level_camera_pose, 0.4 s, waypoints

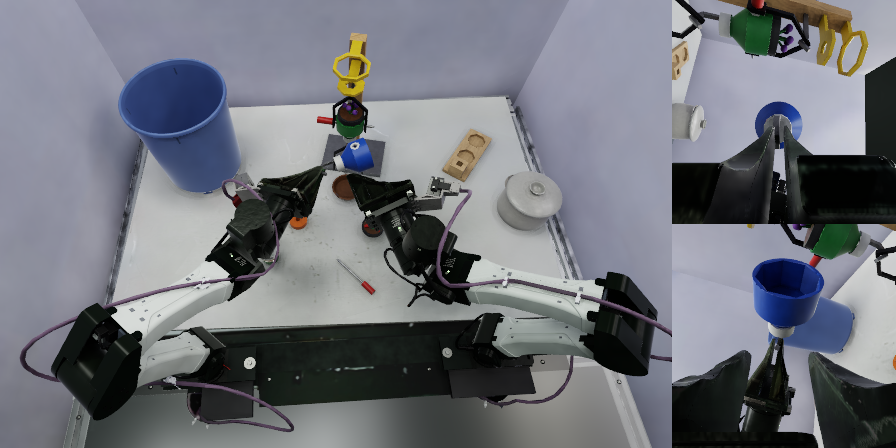R 40 646 429, -35 -6 93, 26 95 16, 53. L -39 657 466, 39 -1 92, -23 -97 9, 6. Camera 957, 0 88 47, 100 0 0
R510662357465494593526595516053 L490664366539499592477403509006

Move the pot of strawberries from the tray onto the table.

R508659356461489591521596521053 L491661366539493592473404504000
